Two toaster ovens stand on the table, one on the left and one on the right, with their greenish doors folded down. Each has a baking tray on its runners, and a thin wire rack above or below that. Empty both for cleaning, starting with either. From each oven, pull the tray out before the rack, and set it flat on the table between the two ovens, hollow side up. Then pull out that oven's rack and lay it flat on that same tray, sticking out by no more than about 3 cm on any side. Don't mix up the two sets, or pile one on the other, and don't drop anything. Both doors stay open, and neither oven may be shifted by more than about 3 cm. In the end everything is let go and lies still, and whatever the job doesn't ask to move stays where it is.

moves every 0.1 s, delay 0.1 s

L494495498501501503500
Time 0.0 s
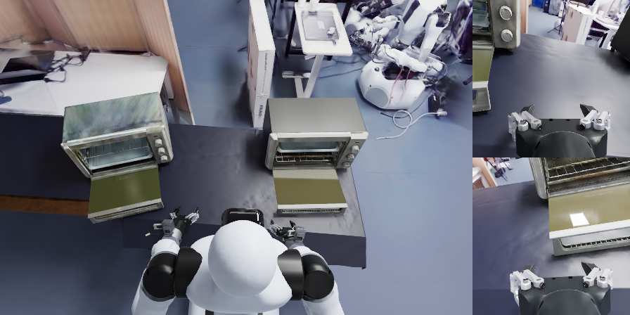C558 R562819362492566574599513499090e595761220 L453818378518553583597478492090e426767226

L489491497501503505500
L476481494502506511492
L465474493502508516492e459465495
L454469494503510521475e452456497
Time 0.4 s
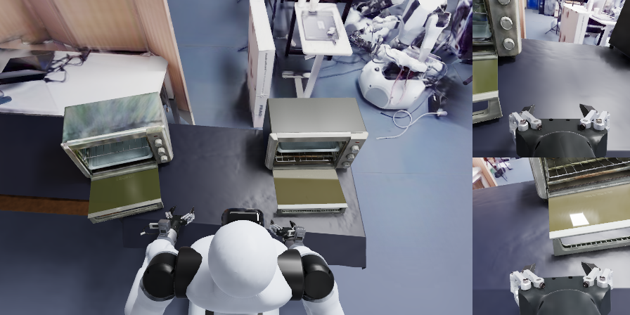C558 R562819362492566574599513499090e595761220 L444812376517553583599492485084e418760225

L449468497502511523480
L444471501501511524466
L443473506501512524476
L442478511500512524471
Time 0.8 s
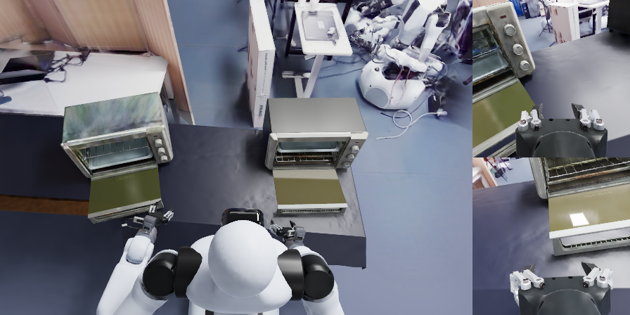C558 R562819362492566574599513499090e595761220 L424800377514556582592524468046e402744227

L439481515499511524482
L439484520500511523488
L438488524500512523500
L438494528499512522500e469477532
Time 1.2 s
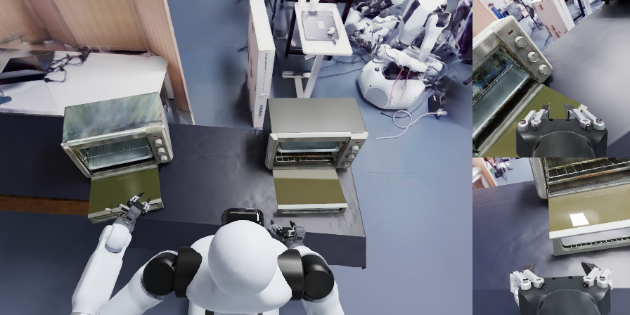C558 R562819362492566574599513499090e595761220 L402793385510559580572551453028e390733236

L439495531499511521500
L440500534500511520500
L441503536501511519500
L441507537502510518500
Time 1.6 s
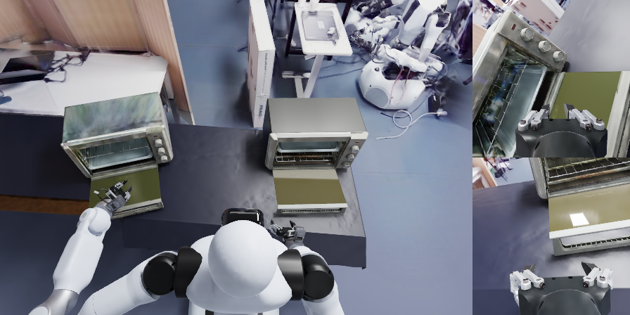C558 R562819362492566574599513499090e595761220 L381792399507560579545569444028e379726251

L443510539503510518500
L449513535503509515500
L454514531504507513500
L465512520503504510500
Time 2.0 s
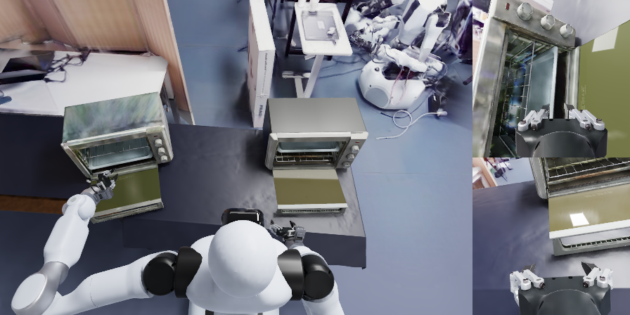C558 R562819362492566574599513499090e595761220 L362794415506555583521581445028e373720267

L477510511501502507500
L489505505
L496503501
L498502499
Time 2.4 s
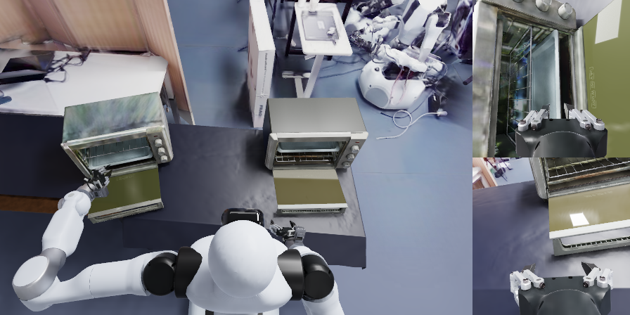C558 R562819362492566574599513499090e595761220 L357797418504555584515582445028e371716275

hold
hold
hold
hold
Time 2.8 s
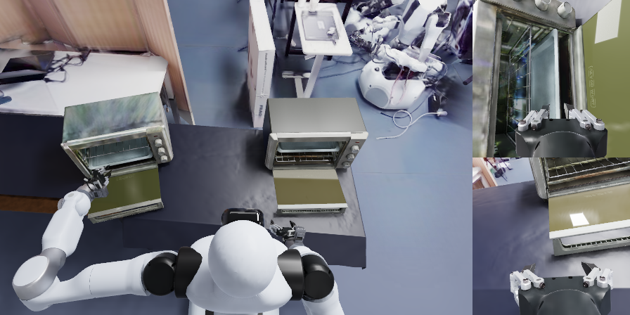C558 R562819362492566574599513499090e595761220 L357797418504555584515582445028e371715278

L501505505
L502510511500501499500
L503516520
L500521524
L501522524
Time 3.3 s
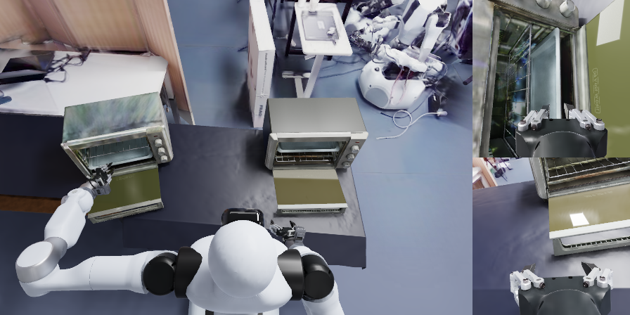C558 R562819362492566574599513499090e595761220 L358801426505554584516583446028e371711289

L499522521
L498516514
L498510508
L497505502499500501472
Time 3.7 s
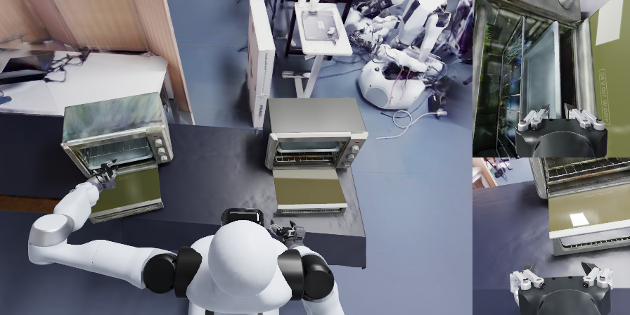C558 R562819362492566574599513499090e595761220 L358807433505555584515582445028e372706304

L499502501499500501472
L499501500500500500482
L500500500500500500490
L502500491500500500490
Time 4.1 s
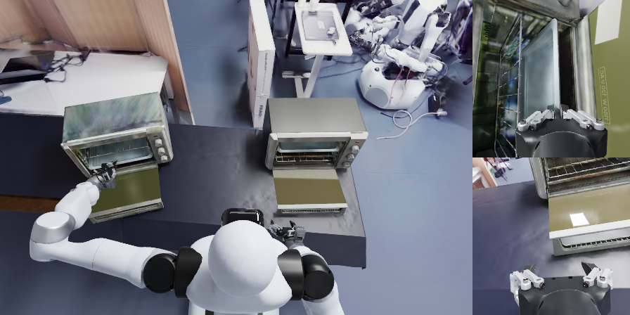C558 R562819362492566574599513499090e595761220 L358807433505555583514582445011e372707303

L504499483500500500490
L509498466
L514496454
L518497443
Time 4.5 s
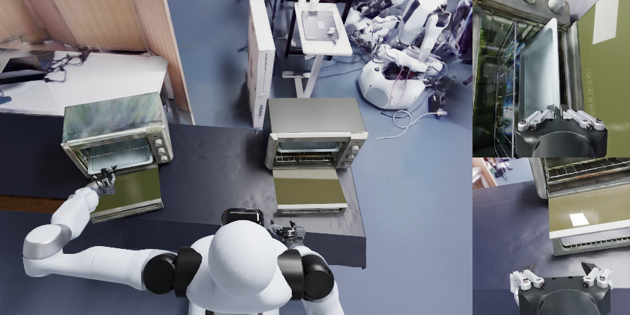C558 R562819362492566574599513499090e595761220 L361808420505556583513582444011e372711287

L520496439
L522495436
L523494435e530521420
L522494439e532510431
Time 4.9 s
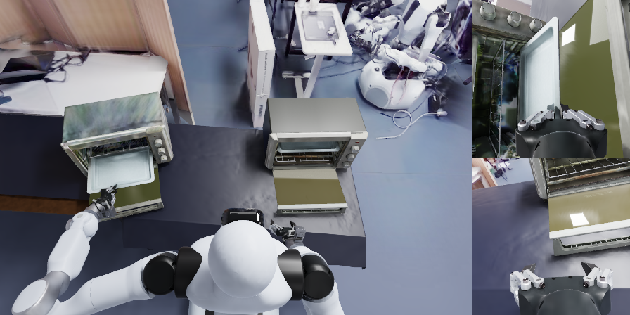C558 R562819362492566574599513499090e595761220 L367808393505556583514582444011e377722254

L520494444
L515494461
L510495475
L506494491
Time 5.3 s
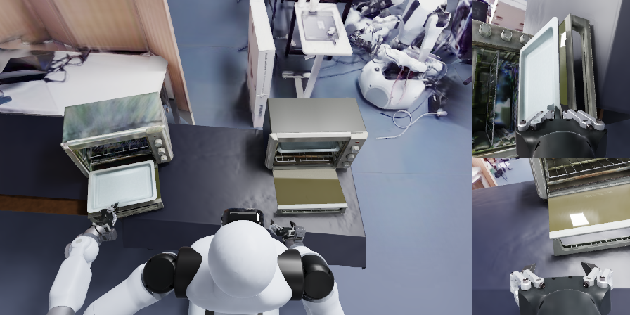C558 R562819362492566574599513499090e595761220 L373808375505556583514582444011e386723236

L502496498
L501496503
L501496503
L500496502
L500496502
L500497502
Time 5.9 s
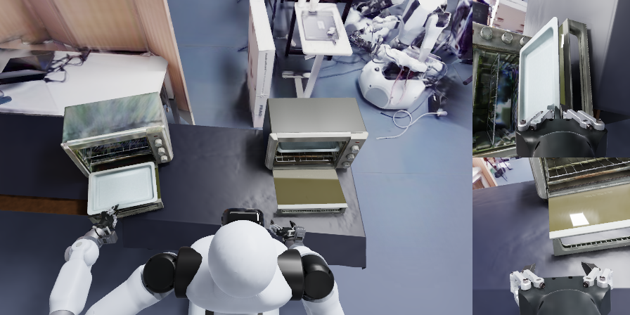C558 R562819362492566574599513499090e595761220 L373807374505555583514582445011e388723234

hold
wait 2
L503495495500498500490
L506491488500497500491
L526491483
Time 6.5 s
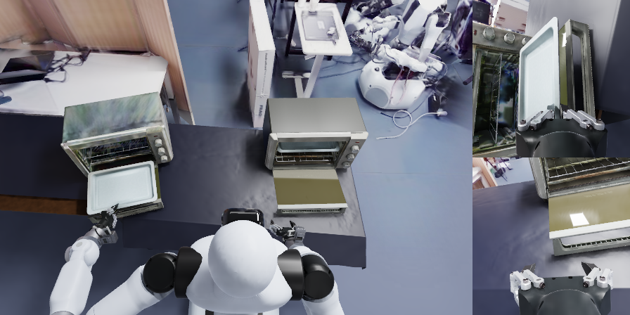C558 R562819362492566574599513499090e595761220 L374805373503555584516582445011e390722231

L543492482499500500490
L562495488498504499490
L569498494498507499490
L573500499499509499491
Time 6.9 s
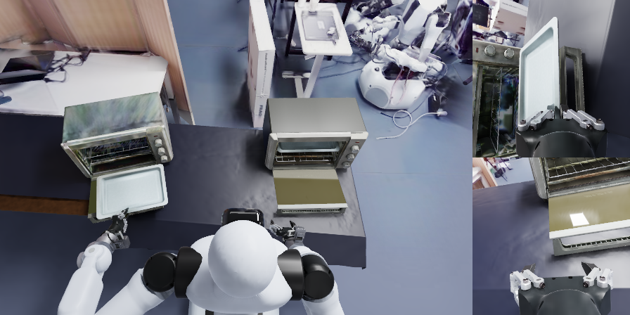C558 R562819362492566574599513499090e595761220 L394802368506556582513582444011e394719226

L572502501499508498491
L572502506499509498490
L572501509499510499491
L571500513499510499490
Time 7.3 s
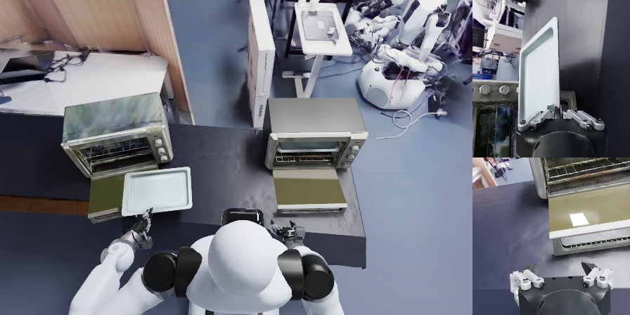C558 R562819362492566574599513499090e595761220 L421803370516557581507581441011e390720232

L570500515499510499490
L567499521500510499490
L565500525499510499490
L553500526499508499490
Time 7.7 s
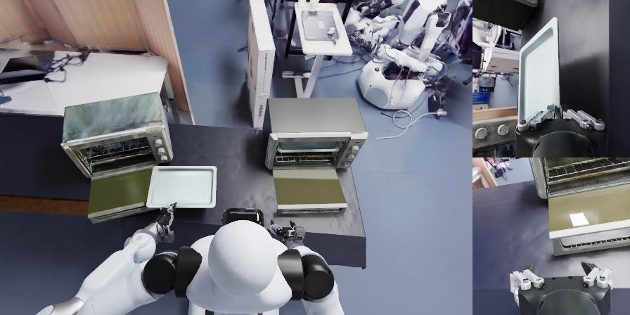C558 R562819362492566574599513499090e595761220 L447803378526558577500580440011e380726250

L542499525499506500490e483515560
L529501524500504500490e493522543
L523501524
L519504530499501501490
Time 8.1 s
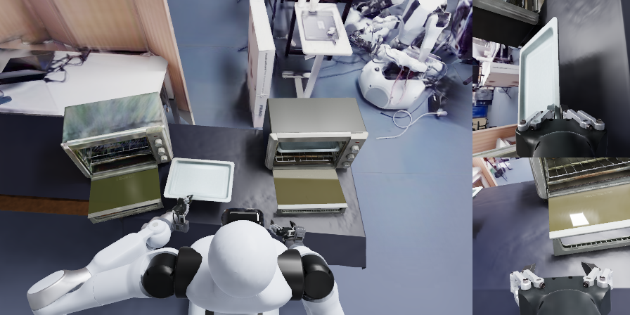C558 R562819362492566574599513499090e595761220 L460803387531558575496580440011e376736270

L520504537
L517506551
L514510558500497499490
L507516564500495499490e537560539
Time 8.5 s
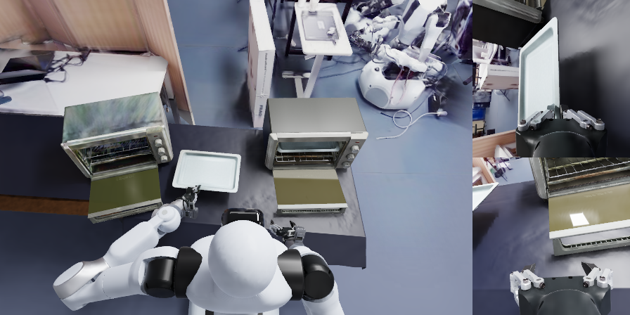C558 R562819362492566574599513499090e595761220 L468806405530560575496579439011e384756282

L503520565500494500490e539552540
L497527564499492500490
L497529563499492500490
L496530556499492500490
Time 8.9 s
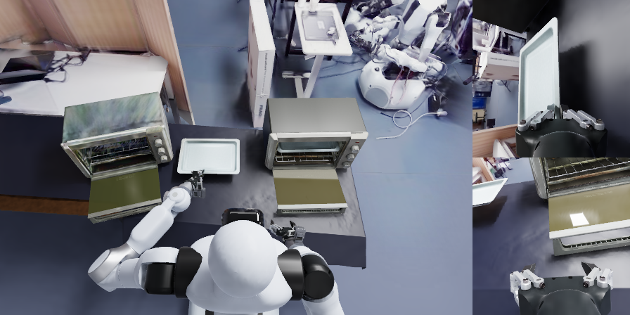C558 R562819362492566574599513499090e595761220 L469815430523559577503579439011e398773297

L495529550499492500490
L496524537499494500490
L497519527499496501490e525513517
L498513517e519510509
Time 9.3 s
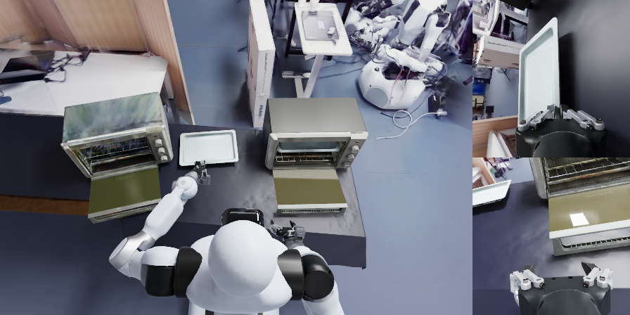C558 R562819362492566574599513499090e595761220 L468823446516560579507579439011e409780307

L499509511499498500490
L497504506
L499502503
hold
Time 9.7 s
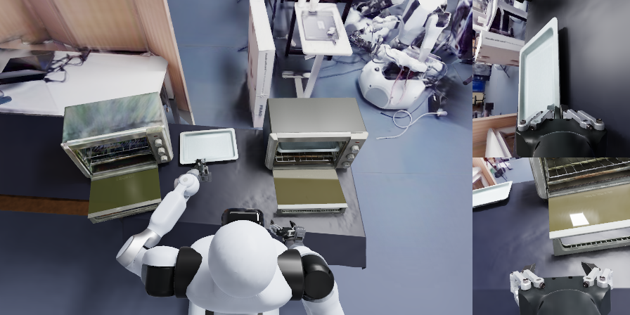C558 R562819362492566574599513499090e595761220 L467825449515560579508578439011e413782309

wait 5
L500498499500500500518
L500494499500500500517
L502494492500500500515
L502495485
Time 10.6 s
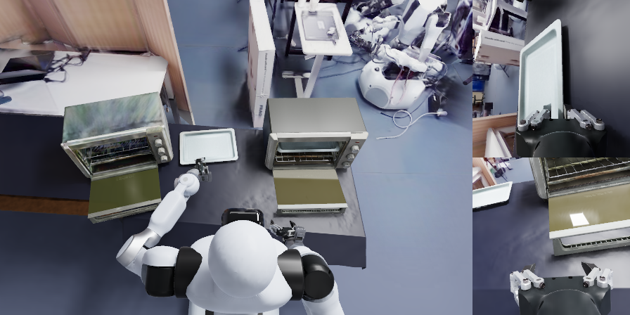C558 R562819362492566574599513499090e595761220 L467824448515560579508578438026e412782308

L504494475
L505490469e497505474
L497481463502498498500e495505462
L488475459505495497500
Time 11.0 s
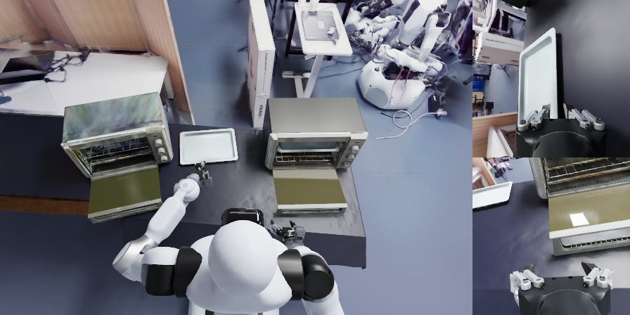C558 R562819362492566574599513499090e595761220 L468820437514559579510579439027e409781299

L467469462507493498500
L454465465508493499500
L438466476509492501500e489489446
L435470483509492502500e496492450
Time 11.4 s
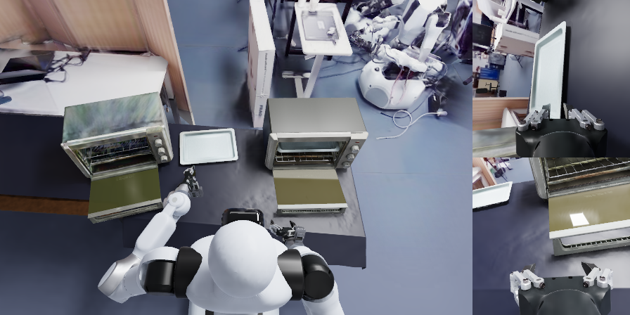C558 R562819362492566574599513499090e595761220 L450807425507550586516585450027e403778281

L430474489508491502500
L428476493508492503500
L427478497508493504500
L425483498508494505500
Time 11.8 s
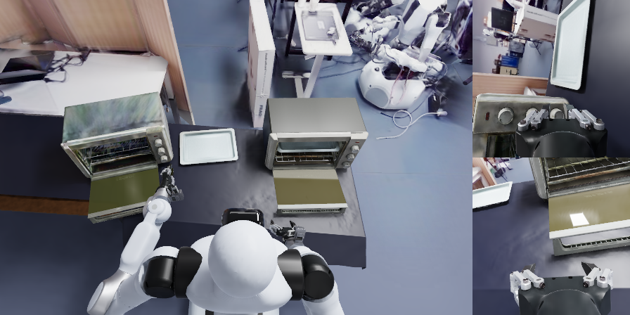C558 R562819362492566574599513499090e595761220 L423796422496538592518591463027e400774267

L424485499508494506500
L423488499508494506500
L423489500508495507500
L422491499508495507500
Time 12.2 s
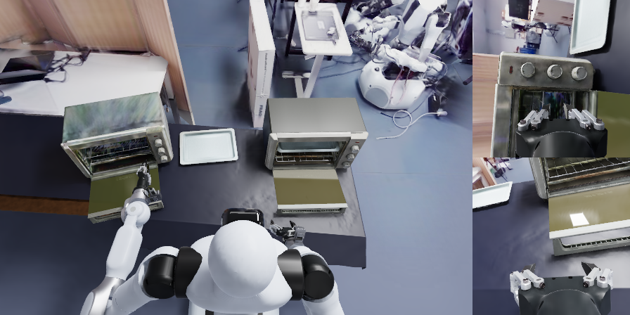C558 R562819362492566574599513499090e595761220 L394789423487525596512596476027e397769261

L427493500508497507500
L433495500508498506500
L450498500505498505500
L466500500503498503500
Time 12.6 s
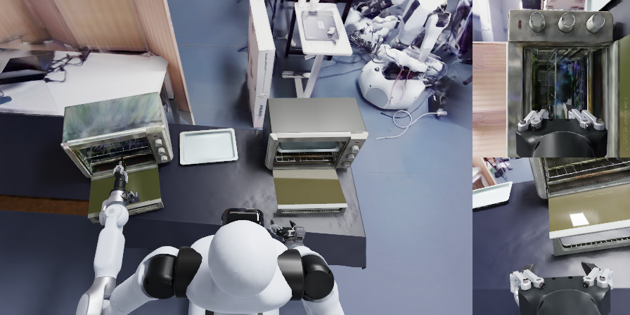C558 R562819362492566574599513499090e595761220 L369787424483513598505599488027e396768261

L486499501
L494500500e496495501
Le496495500
hold
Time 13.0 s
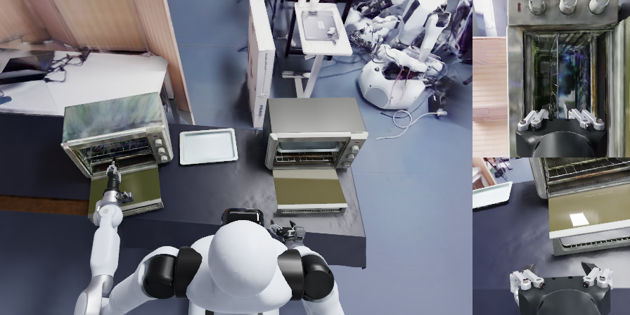C558 R562819362492566574599513499090e595761220 L365786424482511598504599490027e395767262

L501503499
L500502499
hold
hold
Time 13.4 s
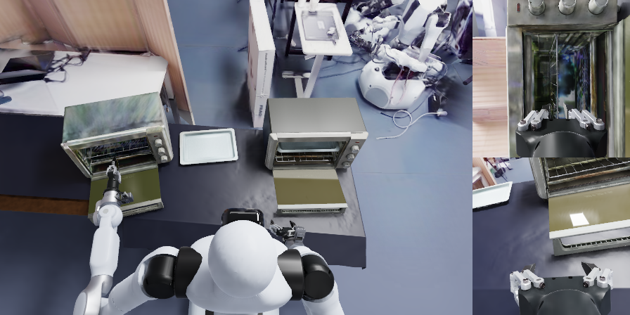C558 R562819362492566574599513499090e595761220 L366786424482511598504599489027e394767263

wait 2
L499501507
L498502513
L496502522
L494503528
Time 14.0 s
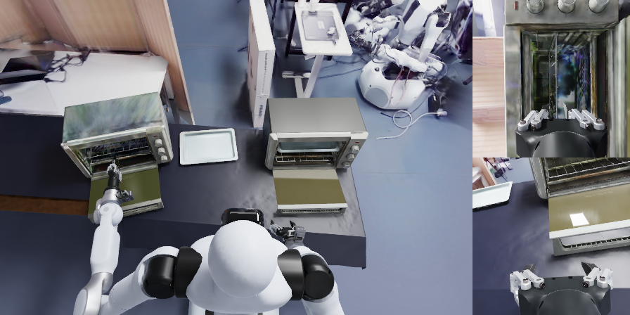C558 R562819362492566574599513499090e595761220 L365787429482511598504599489027e394768267

L494503529
L495502527
L496502519
L498501512
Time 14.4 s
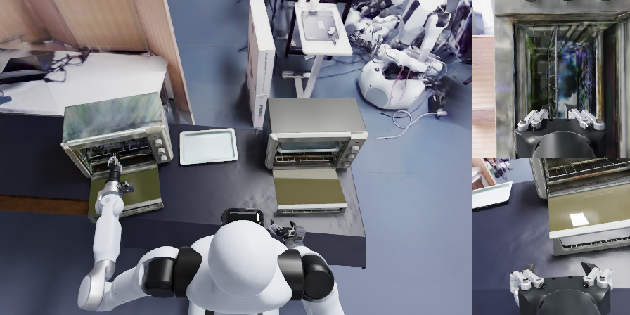C558 R562819362492566574599513499090e595761220 L363788439482511598504599489027e393769276

L499500506500501501473
L500500503500501501473
L499499501500500500483
hold
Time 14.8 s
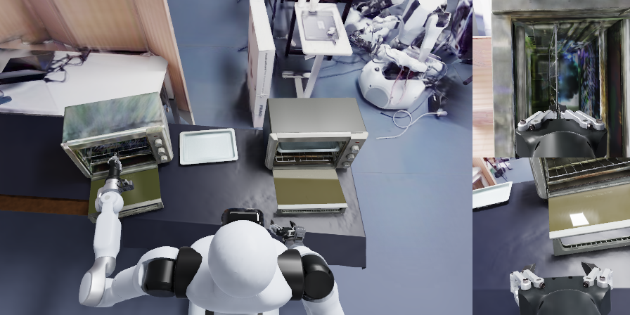C558 R562819362492566574599513499090e595761220 L363788440483511598503599490003e393769278

L502502493
L504502486
L508501471
L512500460
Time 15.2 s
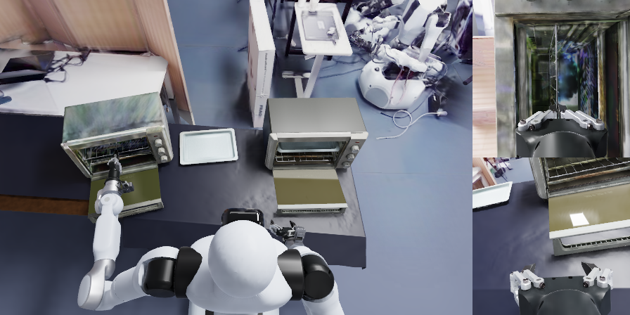C558 R562819362492566574599513499090e595761220 L364788435483511598503599490003e393768271

L515499448
L518496441e505480442
L518495438e509476440
L519495438
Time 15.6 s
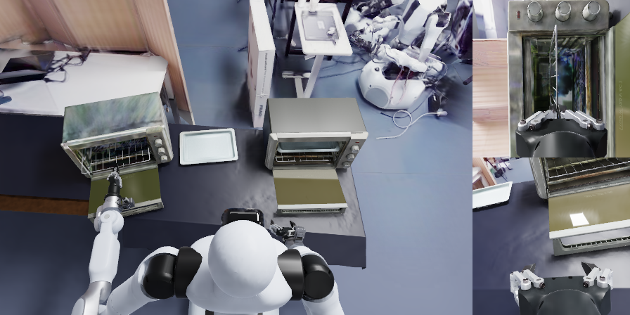C558 R562819362492566574599513499090e595761220 L370787413483511598504599489003e396762251

L519496437
L519496437
L517496444
L514497450
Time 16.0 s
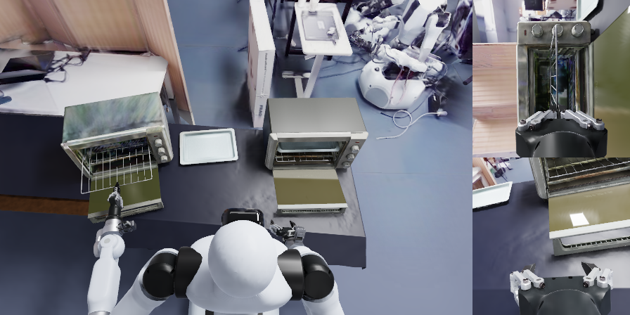C558 R562819362492566574599513499090e595761220 L376787388483512598504599489003e405754231

L510497466
L507496478
L504494491
L502495497
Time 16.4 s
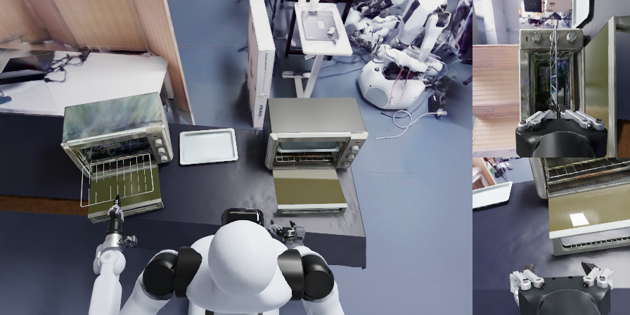C558 R562819362492566574599513499090e595761220 L379787377483513598504599488003e411748222

L501495501
L501495501
L500495501
L500496501
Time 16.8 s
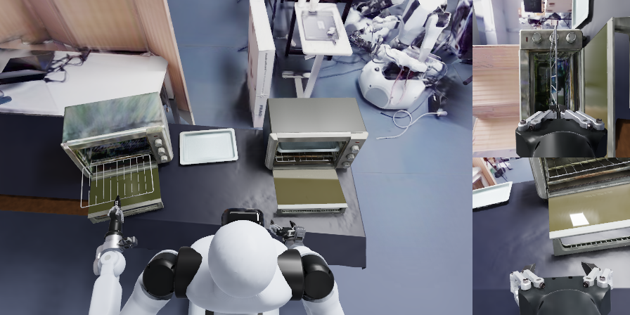C558 R562819362492566574599513499090e595761220 L379787377483512598504599488003e411748221

L500497501
L501498501
hold
hold
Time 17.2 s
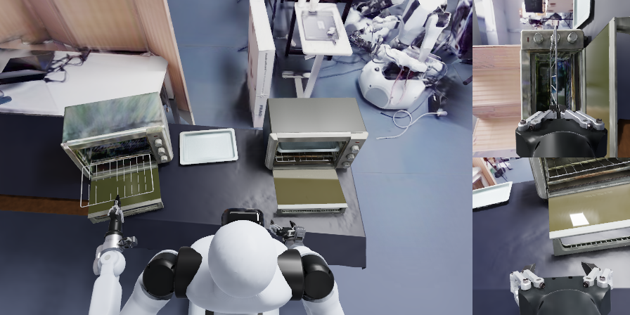C558 R562819362492566574599513499090e595761220 L379786378483512598504599489003e411748221

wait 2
L504502495500499500498
L508504489499497500498
L527509484499497500498
L543512482
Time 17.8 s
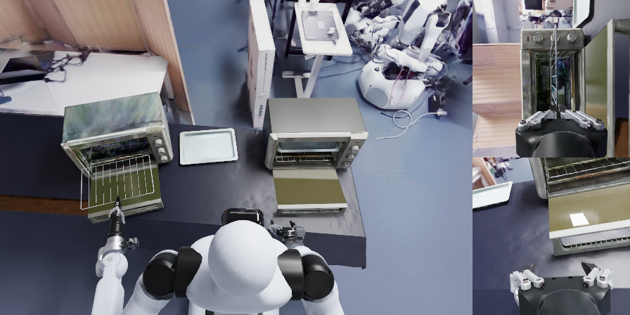C558 R562819362492566574599513499090e595761220 L382787374479512597502599489003e415748218

L559513487499502498498
L565512492499503498498
L570508498499505498498
L569508501499506498498
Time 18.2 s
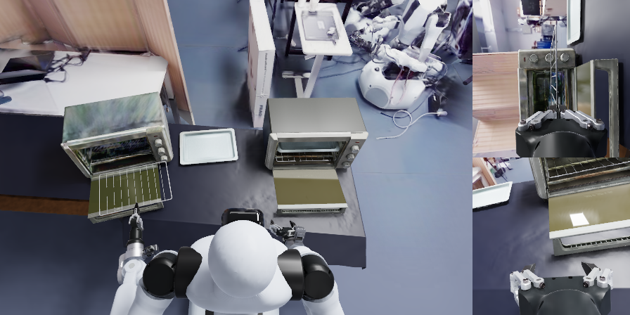C558 R562819362492566574599513499090e595761220 L406791370482513598503599487003e422748214

L569506506499507499498
L568506509499508498498e495510508
L568503513500509498498e492514512
L568503515500509499498
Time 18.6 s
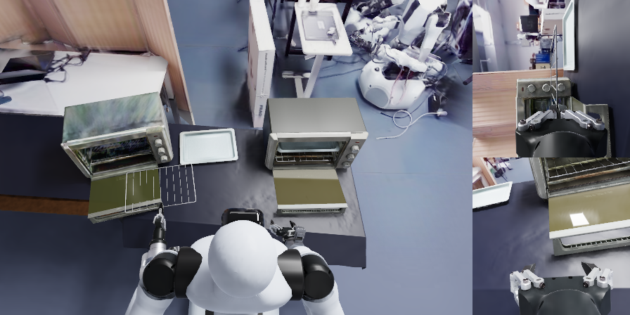C558 R562819362492566574599513499090e595761220 L432794373493514599501599486003e423752216

L567502519499509499498
L565501522499508498498
L561499530500508498498
L559500535500508498498e504544539
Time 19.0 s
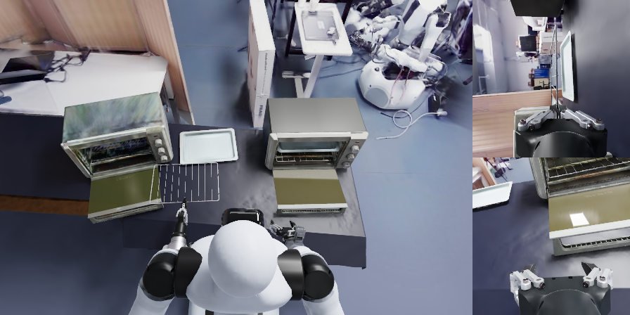C558 R562819362492566574599513499090e595761220 L458795381504516599500599484003e423764226

L549502544500506499498
L542505550500504500498
L528509558500501500498
L519513561
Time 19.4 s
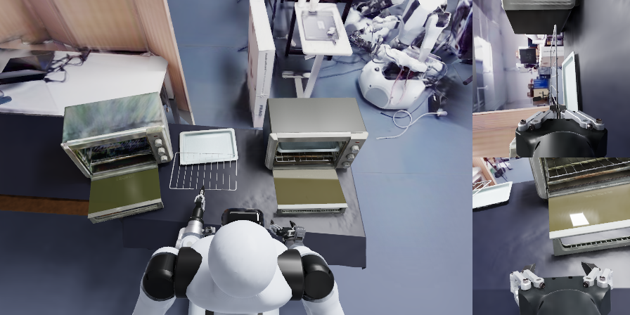C558 R562819362492566574599513499090e595761220 L474797401510516598500599484003e428782245

L508518563499497500498
L503522563499496500498e512526563
L499526562499495500498e508519562
L496528560499496501498
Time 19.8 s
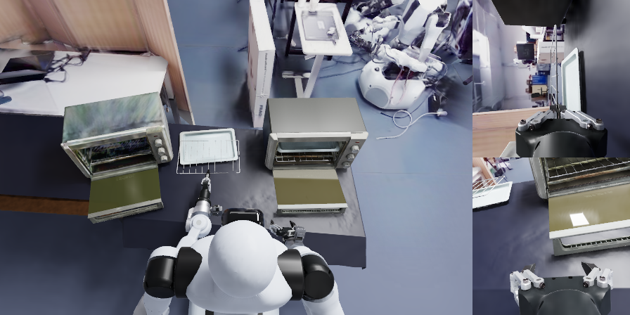C558 R562819362492566574599513499090e595761220 L475804426504517598501599483003e436793268

L496528553499496500498
L495527548499496500498
L496522536499497500498e504502537
L496517526499498500498e497499530
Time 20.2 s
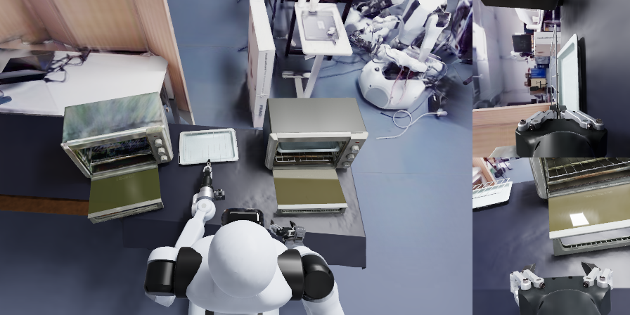C558 R562819362492566574599513499090e595761220 L474813444499518598503598482003e441797285

L499511516
L500509510500499501498
L501505505
L502504501e497499504
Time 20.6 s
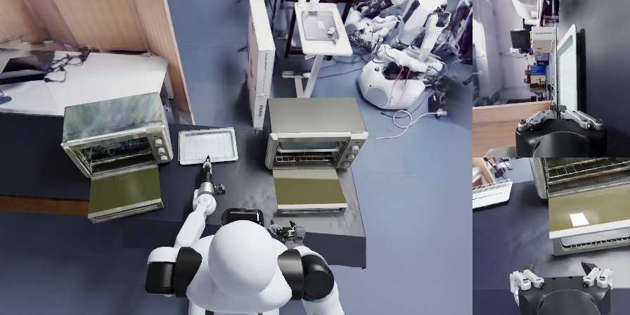C558 R562819362492566574599513499090e595761220 L473816449497517598502598483003e440796292

L502501500
L502501500
hold
hold
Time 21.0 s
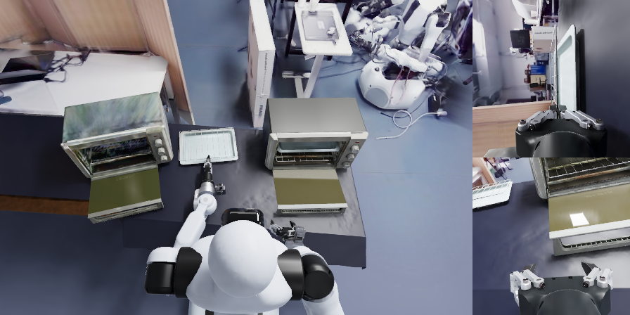C558 R562819362492566574599513499090e595761220 L473816449497517598502598483003e440796292

hold
hold
hold
hold
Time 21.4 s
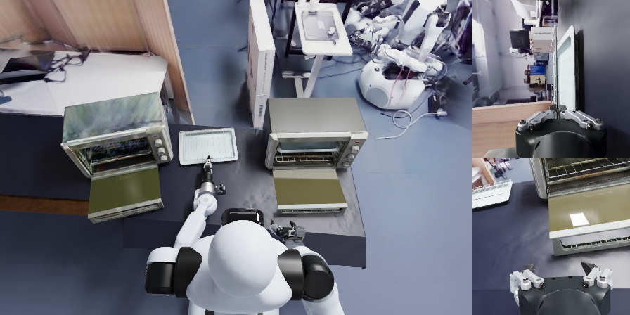C558 R562819362492566574599513499090e596759219 L473816449497518598502598482003e440796292

hold
R503499499502499500500 L500503500
R505498498504498500500 L500507500
R514498494507497498500 L500502501495500499525
R519496492511495497500e526459490 L501493502491500499525
R528492491514492494489e530452492 L501489503485500498520
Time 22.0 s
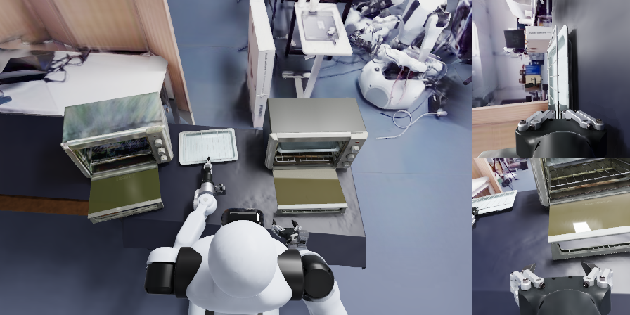C558 R566815361489556582599512505090e601751217 L473818449497525597503597475022e439796295

R533489493516489491489 L502497502478501497505e486493527
R538484502516487486473 L502497500479501496500e489492529
R540480510515486482478 L501495499482500497500
R537475523512486479466 L502498491489500498500
